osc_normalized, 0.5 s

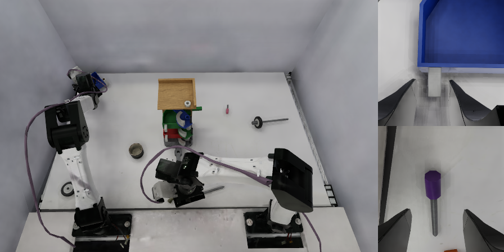R 102 -24 63, -2 6 -100, 96 28 0, 45. L 601 469 26, 74 46 -49, 60 -78 17, 28. Camera -109 9 852, 53 -2 -85, -2 -100 1

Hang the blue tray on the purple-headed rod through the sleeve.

[-0.001, -0.002, 0.000, 0.000, 0.000, 0.000, 0.03, 0.016, 0.015, -0.001, 0.000, 0.000, 0.000, 0.40]
